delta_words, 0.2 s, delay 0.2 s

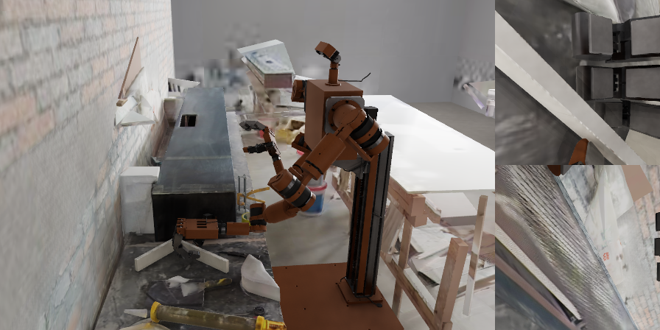R -7 715 2282, -92 39 -8, 8 0 -100, 114, tips -129 -30 147, -226 -162 111, -204 -195 108, -176 -221 95. L -233 937 1531, 3 100 3, -61 4 -79, 0, tips -140 68 119, -124 95 116, -76 94 94, -45 108 78. Camera 960, 0 34 94, 100 0 0

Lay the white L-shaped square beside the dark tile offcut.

R right 0t500500500i501500501m500500500r500500500 L down 3 tipaway 0t501500500i500500500m500500501r500500499
